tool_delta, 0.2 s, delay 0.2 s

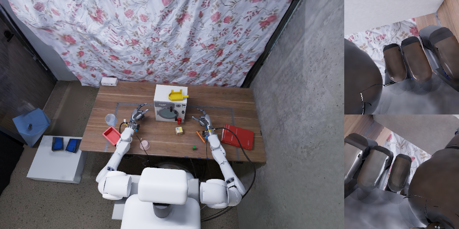R 206 1229 737, -88 20 43, -47 -28 -84, 91, tips -77 -110 231, -79 -223 229, -25 -141 141, -5 -144 132, 11 -151 128. L -168 1215 784, 94 -14 32, -20 53 82, 94, tips -83 112 215, -90 225 218, -35 149 125, -21 153 116, -2 162 108. Camera 1383, 2 86 52, 100 -2 0

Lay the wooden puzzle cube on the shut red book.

R537563515499551466491t501497501i501504501
